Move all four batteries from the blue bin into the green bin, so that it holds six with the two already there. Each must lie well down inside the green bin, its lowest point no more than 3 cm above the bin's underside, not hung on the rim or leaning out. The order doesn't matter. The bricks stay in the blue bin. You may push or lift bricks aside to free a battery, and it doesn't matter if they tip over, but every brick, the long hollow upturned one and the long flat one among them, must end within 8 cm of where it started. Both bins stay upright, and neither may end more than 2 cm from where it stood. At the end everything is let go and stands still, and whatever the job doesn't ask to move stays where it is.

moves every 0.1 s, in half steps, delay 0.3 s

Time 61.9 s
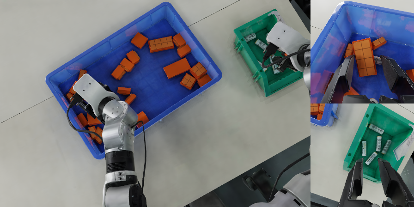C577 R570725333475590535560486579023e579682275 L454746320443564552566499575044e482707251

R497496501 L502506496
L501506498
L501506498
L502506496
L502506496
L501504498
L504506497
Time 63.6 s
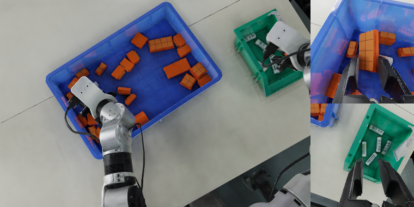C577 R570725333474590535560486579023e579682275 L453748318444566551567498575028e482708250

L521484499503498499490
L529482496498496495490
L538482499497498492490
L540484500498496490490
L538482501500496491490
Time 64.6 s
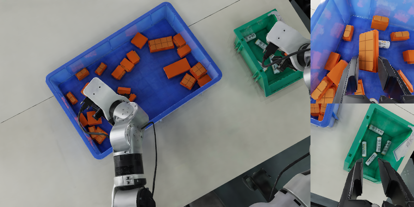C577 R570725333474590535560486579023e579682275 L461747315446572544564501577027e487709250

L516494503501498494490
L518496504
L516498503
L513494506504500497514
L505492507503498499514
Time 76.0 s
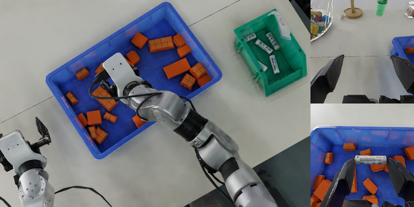C577 R473735327452563562580502560050e532709278 L422725293462542582590498543081e455721219

R577486534490526506490
R576488531489526508490
R579488530491528509490
R576486526492528507490
R579486526492528507490
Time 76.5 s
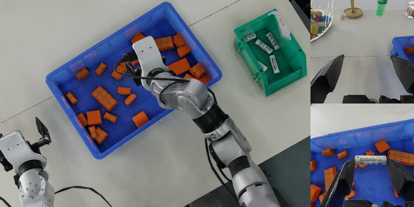C577 R489732335463565566590508543050e539710280 L422725293462542582590498543081e455721219

R580486524492528507490
R582488523492528507490
R581488520492528507490
R583488517490528506490
R582488514490528506490
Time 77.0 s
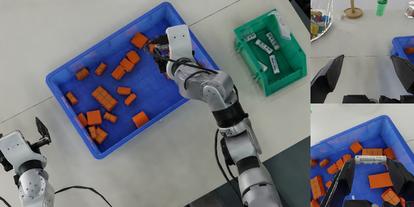C577 R505730341474568569597514522050e545710280 L422725293462542582590498543081e455721219

R583490512490528506490
R587492509490528506490
R588494508490528506490
R587494505490528506490e517494502
R586494502490528506490e515494501
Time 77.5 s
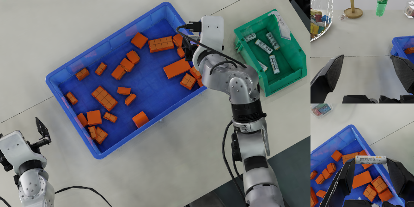C577 R523727345487571569598518500050e550710281 L422725293462542582590498543081e455721219

R589496501490528506490
R589496500491530505490
R590498498491530505490
R586506493490528506490
R587512492488530505490
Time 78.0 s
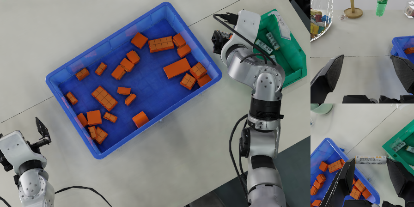C577 R541725346498575566595522478050e555708281 L422725293462542582590498543081e455721219

R582522492488530505490
R580530491490532506490
R579542490489534504490
R573548492489534504490
R550534493493522501490
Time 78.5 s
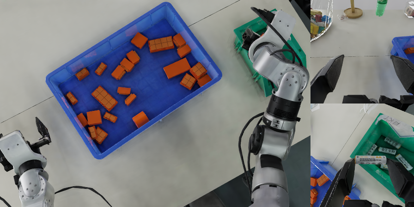C577 R558727346509580560586524456050e560707281 L422725293462542582590498543081e455721219

R540536495496520500490
R533540496496520500490
R533544496493522501490
R524534496494516499490
R520530496495510497490
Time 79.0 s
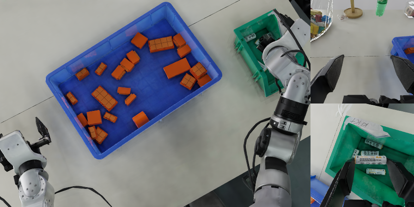C577 R569735345517583553575524439050e563708279 L422725293462542582590498543081e455721219

R516524499499504497490
R515524496
R515520496497502496490
R513518497
R514518498
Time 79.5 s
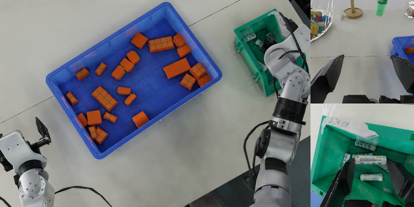C577 R572741345519585549569524431050e563708279 L422725293462542582590498543081e455721219

R513516500500502496490
R515514496
R513508497500502496514
R508506497500502496509
R508504497498500495507
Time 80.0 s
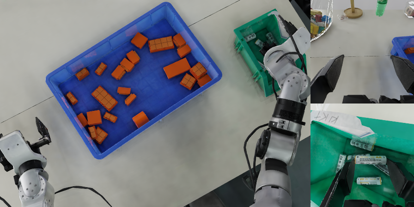C577 R573745345520585548568523431050e563709279 L422725293462542582590498543081e455721219

R508502497
R510500498
R507500499
R505500498
hold
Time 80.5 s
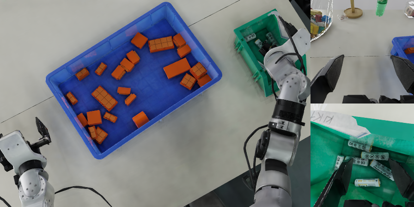C577 R574746345521585548568522430058e563709278 L422725293462542582590498543081e455721219

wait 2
R500472500
R500446500
R496422503504500502500
R496416504507500504500
R495416502513500502500
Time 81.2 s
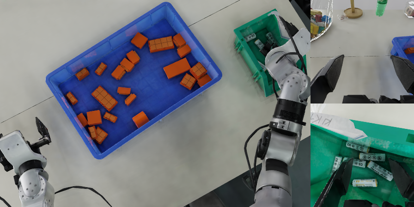C577 R575744344524585547569519430058e563709279 L422725293462542582590498543081e455721219

R495416502518500500500
R494418504521498499524
R491420505521498499524
R492450503513498500514
R492476503508498502500
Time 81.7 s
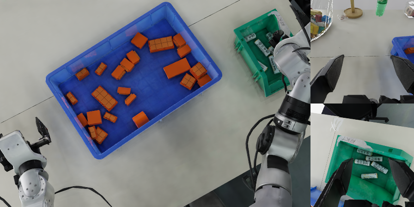C577 R576727344526581552568523431063e563706280 L422725293462542582590498543081e455721219

R492496503
R492498503
R492500503
R492500503
R493498501
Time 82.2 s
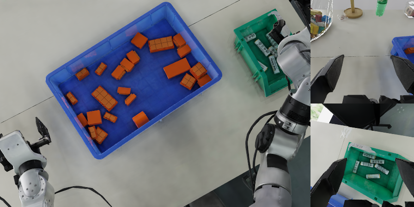C577 R576719345527577558569527433081e563705281 L422725293462542582590498543081e455721219

R496500500
hold
hold
hold
hold
hold
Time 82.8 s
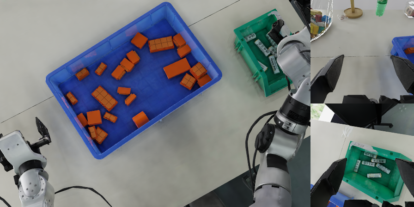C577 R575719345525577558569528433081e563705281 L422725293462542582590498543081e455721219

hold
hold
hold
hold
hold
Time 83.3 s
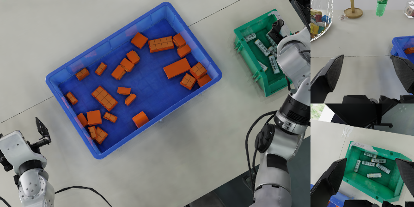C577 R575719345525577559569528433081e563705281 L422725293462542582590498543081e455721219

hold
hold
hold
hold
hold
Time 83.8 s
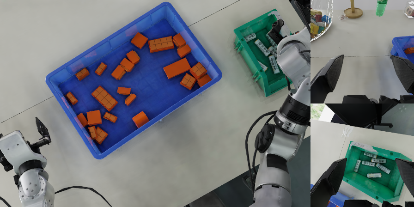C577 R575719345525577559569528433081e563705281 L422725293462542582590498543081e455721219

done
